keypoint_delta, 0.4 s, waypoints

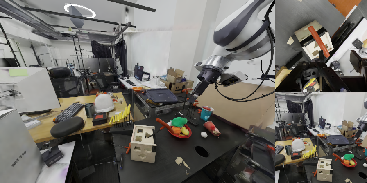R 264 187 380, -51 84 -20, -41 -44 -80, 48. Camera 564, 0 35 94, 100 -1 0

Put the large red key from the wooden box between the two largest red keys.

R477558464454459570489511553
